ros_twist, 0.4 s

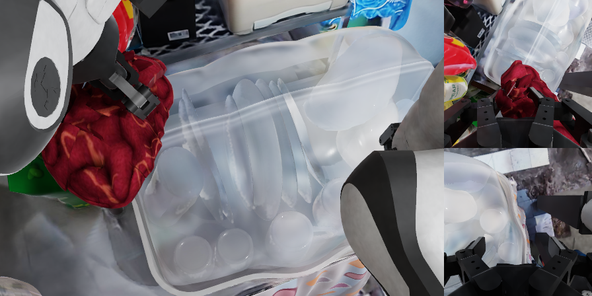R 326 -232 304, -2 -1 -100, -100 -1 2, 85. L 430 79 484, 18 -20 -96, -78 -63 -2, 34. Camera 131 7 983, 40 -4 -92, -10 -99 0

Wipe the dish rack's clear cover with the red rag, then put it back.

right_twist: {linear: {x: 0.000, y: 0.000, z: 0.000}, angular: {x: 0.00, y: 0.00, z: 0.00}}
right_gripper: {position: 0.085}
left_twist: {linear: {x: 0.068, y: -0.084, z: -0.027}, angular: {x: -0.02, y: 0.02, z: -0.14}}
left_gripper: {position: 0.000}
